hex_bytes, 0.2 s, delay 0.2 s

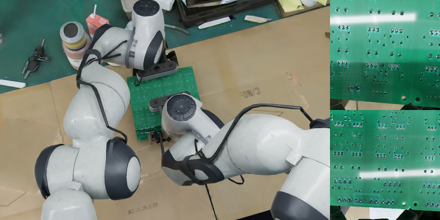R 25 1233 380, -2 99 10, 97 0 26, 88. L -31 1245 601, 3 100 -8, -97 1 -26, 88. Camera 1266, 0 93 36, 100 0 0

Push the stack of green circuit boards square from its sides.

84E7FE7F580F8357FA0008417F28067FA83A802000
